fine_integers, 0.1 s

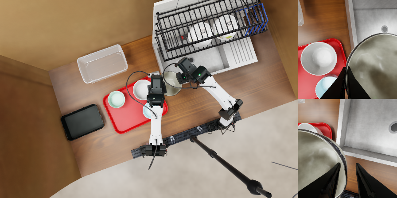R 383 -53 204, 16 17 -97, 8 -98 -16, 32. L 383 93 209, 36 -22 -91, -20 -97 16, 5. Camera 267 185 1306, 5 -1 -100, -34 -94 -1
38332,-5301,20407,-29600,-915,-2544,3238,38330,9316,20881,28812,-2413,5690,492

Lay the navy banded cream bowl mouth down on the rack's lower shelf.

37521,-5415,21233,-29389,-901,-2797,3366,38332,9315,20882,28817,-2411,5693,0
